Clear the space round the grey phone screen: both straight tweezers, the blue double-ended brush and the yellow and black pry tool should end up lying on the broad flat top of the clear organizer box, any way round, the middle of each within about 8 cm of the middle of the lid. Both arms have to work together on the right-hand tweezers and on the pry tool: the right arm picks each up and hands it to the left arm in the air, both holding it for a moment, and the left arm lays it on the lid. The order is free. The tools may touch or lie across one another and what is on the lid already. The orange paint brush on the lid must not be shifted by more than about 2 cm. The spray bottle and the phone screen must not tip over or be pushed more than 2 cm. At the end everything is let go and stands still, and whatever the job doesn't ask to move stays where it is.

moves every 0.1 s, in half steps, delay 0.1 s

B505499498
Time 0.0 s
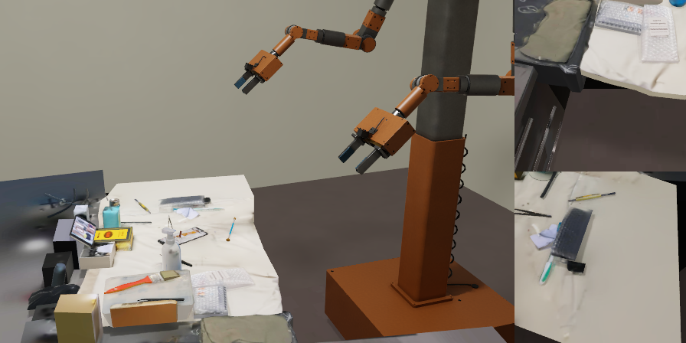C520 R482618793430567477468499595088e606582839 L559630612430567475467501594088e686585651 E500552

R504506501 L504506506 B510498499
R504506501 L504504506 B515497499
B517496500
L501504503 B518495500
L501504503 B518495500
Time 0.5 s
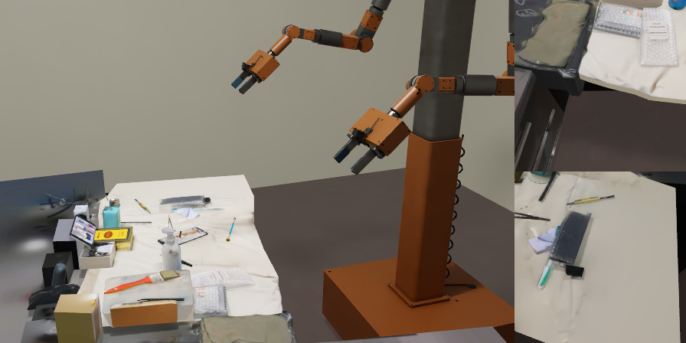C520 R478618792430567477468499595088e602582839 L555630611430567475467501594088e682585651 E500552

B518495500
B518495500
B518495500
B518496500
B518496500
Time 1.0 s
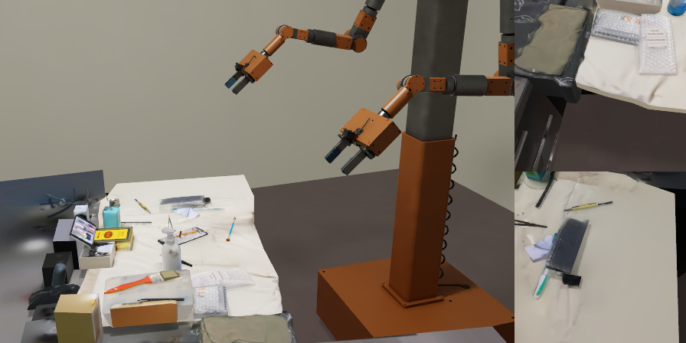C520 R473618792430567477468499595088e596582838 L549630611430567475467501594088e677585650 E500552

B518496500
B518495500
B518495500
B518495500
B518495500
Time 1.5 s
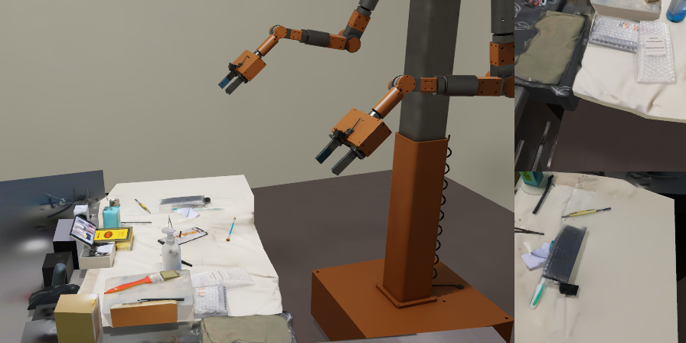C520 R467618791430567477468499595088e590582838 L543630610430567475467501594088e670585650 E500552

B518495500
B518495500
B519495500
B519496500
B518496500
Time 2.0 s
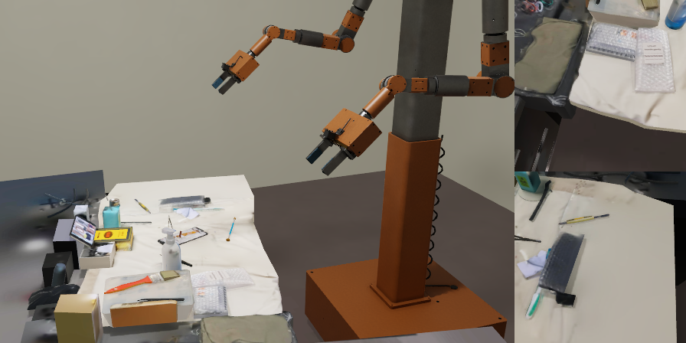C520 R460618791430567477468499595088e583582837 L536630610430567475467501594088e664585649 E500552

B518496500
B518495500
B518495500
B518495500
B518495500
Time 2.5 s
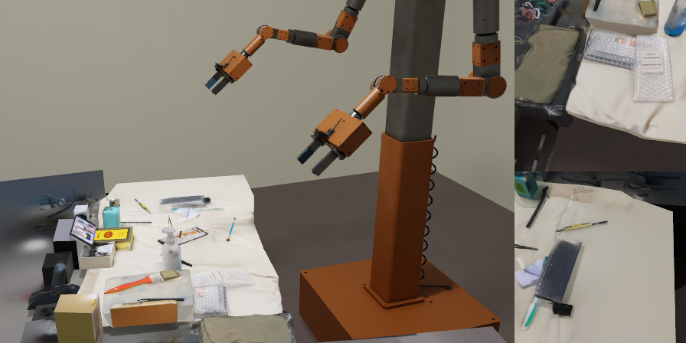C520 R453618790430567477468499595088e577582837 L530630609430567475467501594088e657585648 E500552

B518495500
B518495500
B518495500
B518495500
B518496500
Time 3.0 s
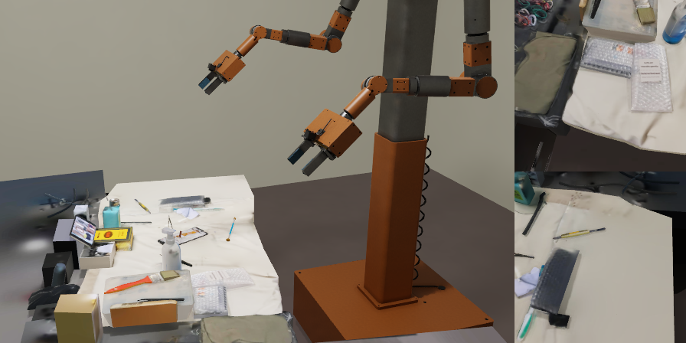C520 R447618789430567477468499595088e571582836 L523630609430567475467501594088e651585648 E500552

B518496500
B518496500
B518495500
B518495500
B518495500
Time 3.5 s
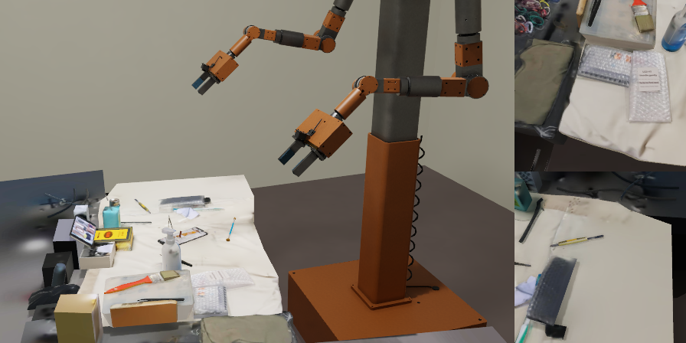C520 R442618789430567477468499595088e565582835 L518630608430567475467501594088e646585647 E500552

B518495500
B518495500
B518495500
B518495500
B518496500
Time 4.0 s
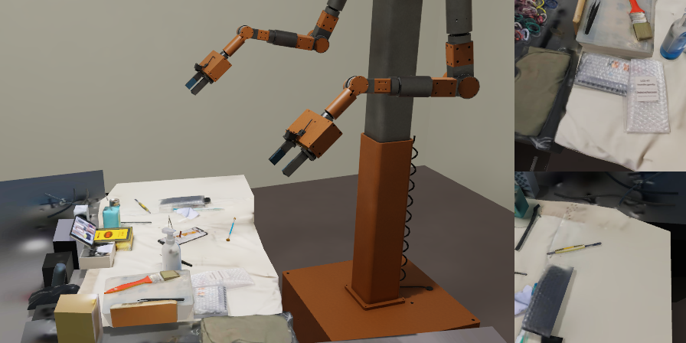C520 R435618788430567477468499595088e558582835 L511630608430567475467501594088e639585647 E500552

B518496500
B518496500
B518495500
B518495500
B519495500
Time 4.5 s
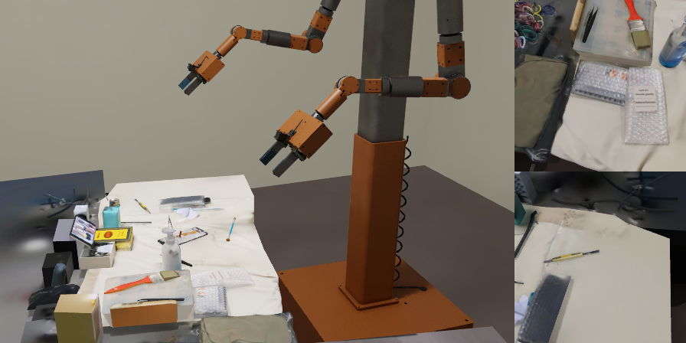C520 R429618788430567477468499595088e552582834 L505630607430567475467501594088e632585646 E500552

B519495500
B519495500
B518495500
B518495500
B518496500
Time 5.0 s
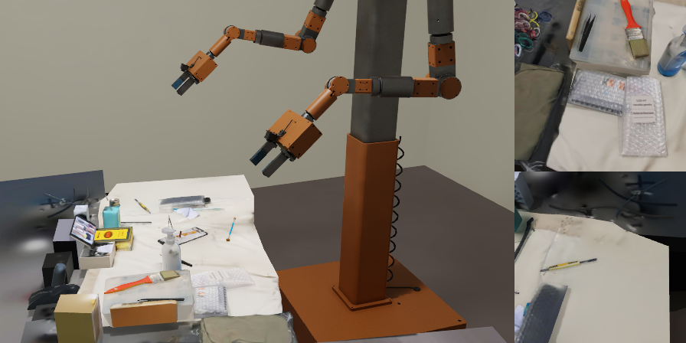C520 R423618787430567477468499595088e546582834 L499630606430567475467501594088e627585646 E500552

B518496500
B518496500
B518495499
B518495500
B518495500
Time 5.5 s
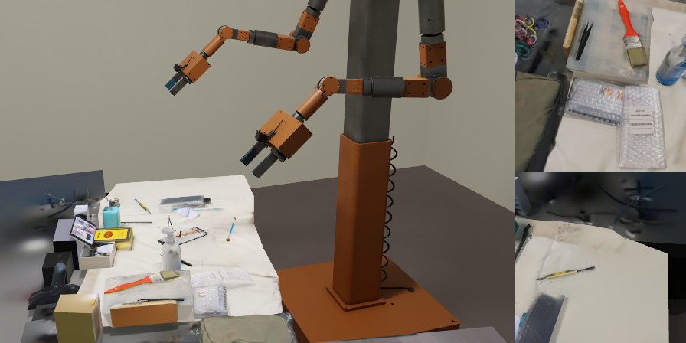C520 R417618787430567477468499595088e540582833 L493630606430567475467501594088e620585645 E500552

B518495500
B518495500
B518495500
B518495500
B518496500
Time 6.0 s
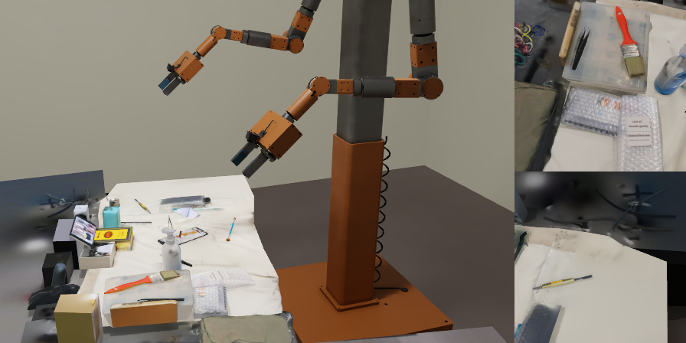C520 R410618786430567477468499595088e534582833 L487630605430567475467501594088e614585644 E500552

B518496500
B518496500
B518495500
B518495500
B518495500
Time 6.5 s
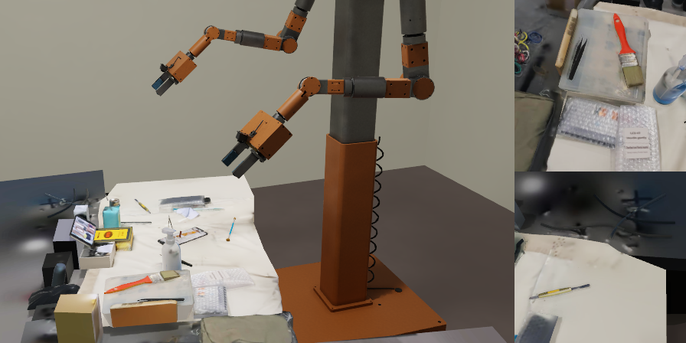C520 R404618785430567477468499595088e528582832 L480630605430567475467501594088e608585644 E500552

B518495500
B518495500
B518495500
B518495500
B518496500
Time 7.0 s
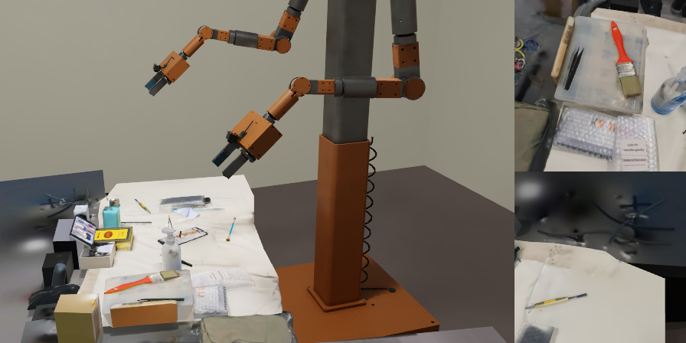C520 R397618785430567477468499595088e521582831 L474630604430567475467501594088e601585643 E500552

B518496500
B518496500
B518495500
B518495500
B518495500
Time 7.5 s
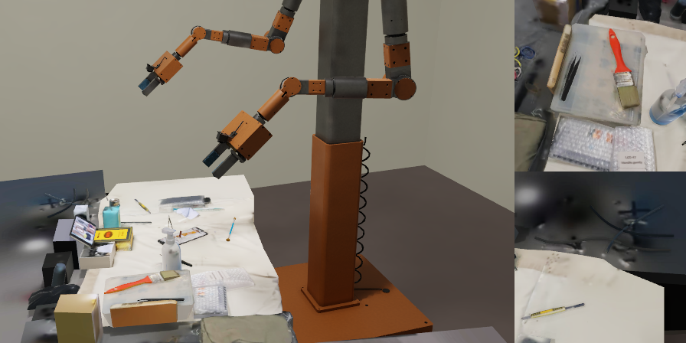C520 R392618784430567477468499595088e515582831 L468630603430567475467501594088e596585643 E500552

B518495500
B518495500
B518495500
B518495500
B518496500
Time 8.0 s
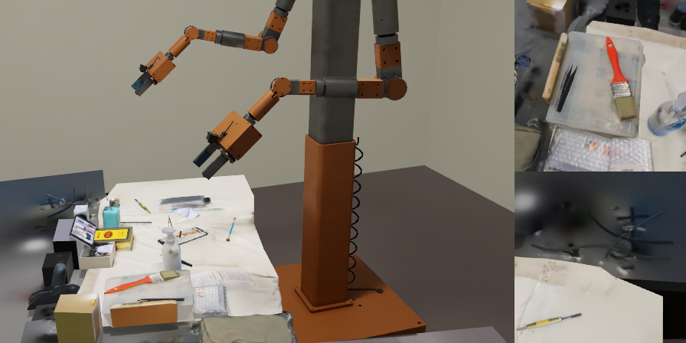C520 R385618784430567477468499595088e508582830 L461630603430567475467501594088e589585642 E500552

B518496500
B518496500
B518495500
B518495500
B518495500
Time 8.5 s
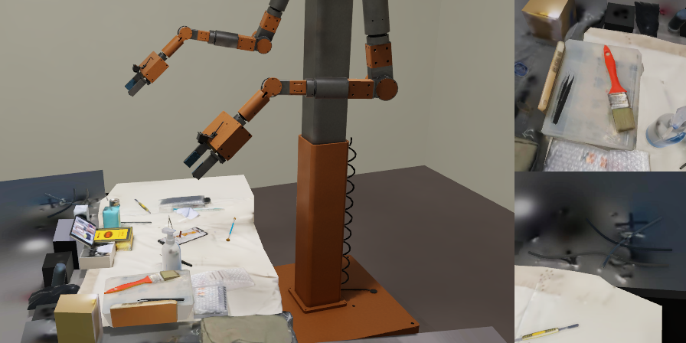C520 R379618783430567477468499595088e503582830 L456630602430567475467501594088e583585641 E500552

B518495500
B518495500
B519495500
B519495500
B519495500
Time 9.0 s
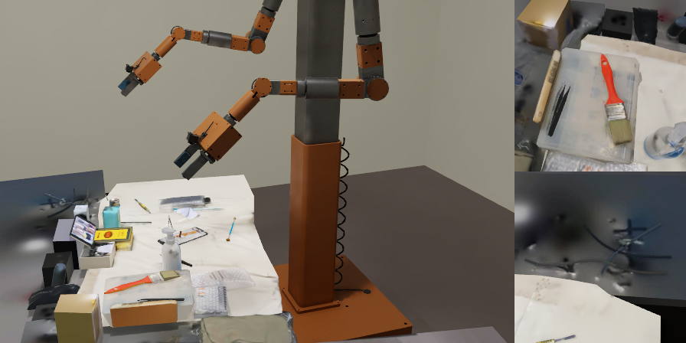C520 R373618783430567477468499595088e497582829 L449630602430567475467501594088e577585641 E500552

B518496500
B513497500
B508498500
hold
hold
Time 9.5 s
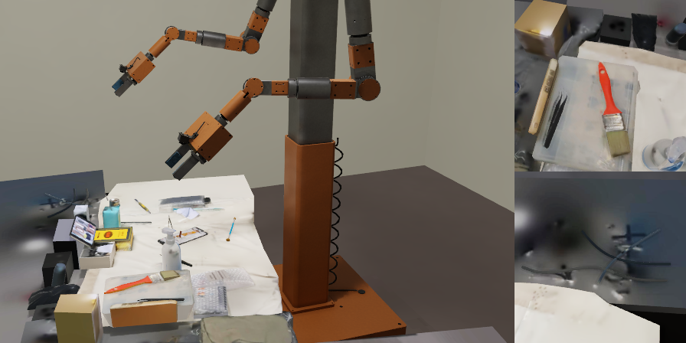C520 R368618782430567477468499595088e492582828 L444630601430567475467501594088e572585641 E500552

hold
hold
R501508498499502497460 L503506509497504497460
R503516497496506492460 L506514519496508494460
R504518495494506492460 L506516521494508492460
R502518494496506492465 L506516521494508492466
